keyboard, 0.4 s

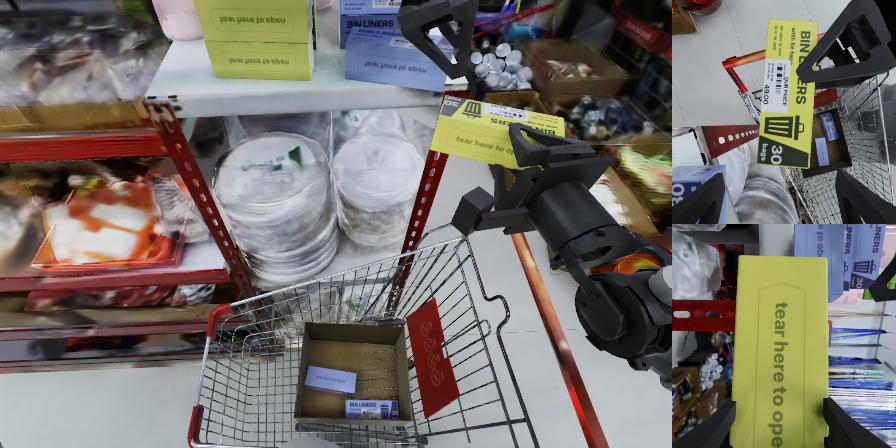R 207 261 313, -19 2 98, 1 -100 2, 46. L 129 172 363, 47 88 -13, -29 2 -96, 68. Base. Head 21 53. Camera 254, 0 80 60, 100 1 0

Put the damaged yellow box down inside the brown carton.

R> a9 r3 w1 x18 L> d7 f1 s10 k1 e1
